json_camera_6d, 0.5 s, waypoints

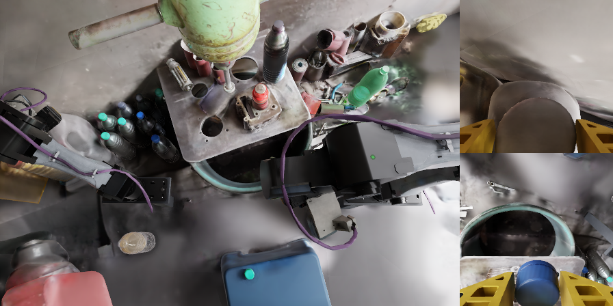R 134 74 555, -7 28 96, -89 41 -19, 29. L -635 -112 924, -35 -29 89, 77 -63 10, 55. Camera 812, -9 -29 -95
{"right": {"position": [0.134, 0.074, 0.555], "rotation": [0.443, 0.869, -0.219, -0.894, 0.408, -0.186], "gripper": 0.029}, "left": {"position": [-0.635, -0.112, 0.924], "rotation": [-0.532, -0.718, -0.448, 0.770, -0.631, 0.096], "gripper": 0.055}}

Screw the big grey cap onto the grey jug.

{"right": {"position": [0.134, 0.074, 0.555], "rotation": [0.443, 0.869, -0.219, -0.894, 0.408, -0.186], "gripper": 0.018}, "left": {"position": [-0.634, -0.112, 0.928], "rotation": [-0.208, -0.891, -0.403, 0.977, -0.213, -0.033], "gripper": 0.045}}
